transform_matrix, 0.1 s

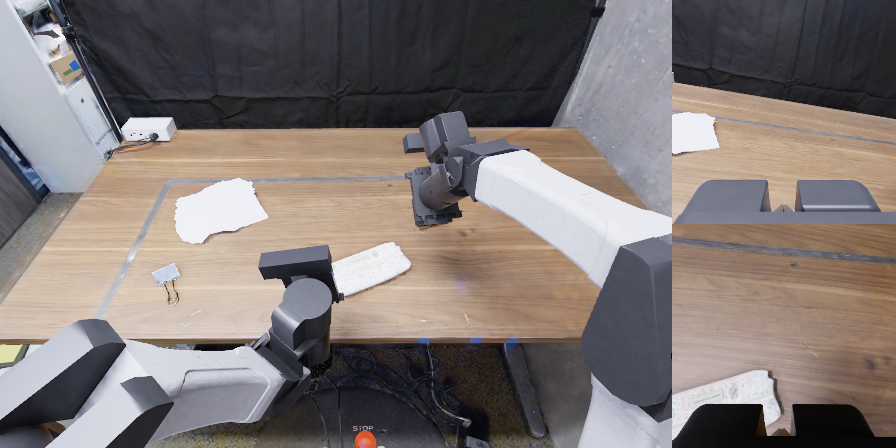R 457 -128 133, 58 8 -81, 13 -99 -1, 0. L 371 68 132, 100 -1 -6, 0 -99 17, 0. Camera -12 39 633, 69 0 -72, -1 -100 -1
right matrix: 0.805 0.130 0.579 0.457 0.102 -0.992 0.080 -0.128 0.584 -0.005 -0.812 0.133; gripper: 0.000
left matrix: 0.064 0.005 0.998 0.371 0.172 -0.985 -0.007 0.068 0.983 0.172 -0.064 0.132; gripper: 0.000

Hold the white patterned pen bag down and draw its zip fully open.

right matrix: 0.841 0.145 0.521 0.472 0.115 -0.989 0.089 -0.106 0.528 -0.015 -0.849 0.105; gripper: 0.002
left matrix: 0.033 0.032 0.999 0.364 0.125 -0.992 0.028 0.051 0.992 0.124 -0.037 0.088; gripper: 0.002
